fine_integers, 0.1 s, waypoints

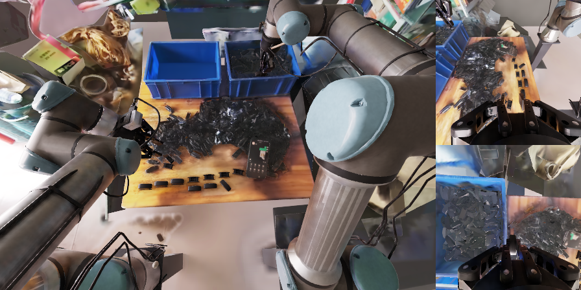R 710 -166 178, 0 0 -100, -100 -4 0, 19. L 370 236 172, -1 -53 -85, -100 1 0, 38. Camera 72 62 768, 46 -4 -89, -5 -100 2
70967,-16608,17789,22699,-21717,14,1852,37034,23599,17223,18948,-19165,5406,3831

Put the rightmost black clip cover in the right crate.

79771,-18664,16864,22557,-21887,20,10,37013,23636,17234,18949,-19162,5333,3810
